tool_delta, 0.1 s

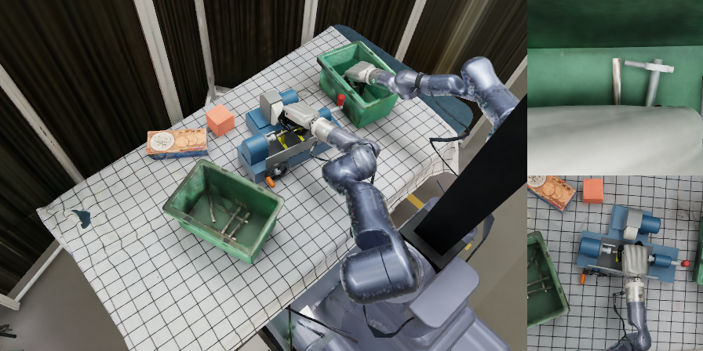R 340 1053 1019, -13 98 -11, -49 3 87, 20, tips -12 96 115, -28 114 142, -27 72 89, -41 85 76, -54 84 63. L 99 964 777, -10 98 19, -46 -22 86, 24, tips 1 99 112, 18 122 136, 22 85 85, 38 88 75, 62 88 84. Camera 1081, 0 85 53, 100 0 0

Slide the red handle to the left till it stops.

R500500500500500500507t500500500i500500500 L501500500500500500507t500500500i500500500m500500500l500500500
